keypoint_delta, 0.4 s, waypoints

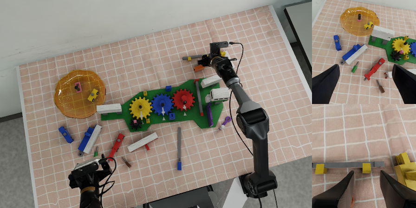R 262 1146 543, -8 83 56, 99 0 13, 40. L -233 929 26, -17 70 69, 93 -11 34, 89. Camera 1180, 0 97 26, 100 0 0

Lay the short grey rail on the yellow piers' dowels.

R499518509496502497505501499 L500500500505501500496501499
